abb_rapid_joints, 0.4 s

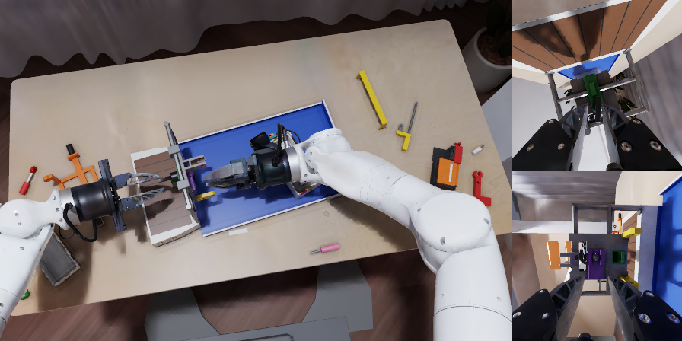R joints -26 -66 -20 -52 132 43 56, 440 67 142, -4 100 -1, 0 -1 -100, 38. L joints 47 -32 -21 -67 130 35 58, 455 186 146, 23 -93 -28, 95 15 28, 18. Camera 172 15 999, 31 -4 -95, -14 -99 0
T_ROB_R: MoveAbsJ [-25.6,-66.0,-19.7,-51.6,131.7,43.1,56.4], vmax, fine, tool0;
T_ROB_R: g_MoveTo 37.6;
T_ROB_L: MoveAbsJ [46.5,-31.5,-21.5,-66.9,129.7,35.3,58.1], vmax, fine, tool0;
T_ROB_L: g_MoveTo 18.5;

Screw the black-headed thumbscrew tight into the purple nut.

T_ROB_R: g_MoveTo 37.0;
T_ROB_L: MoveAbsJ [46.4,-32.4,-21.2,-67.3,130.8,34.6,56.5], vmax, fine, tool0;
T_ROB_L: g_MoveTo 13.6;
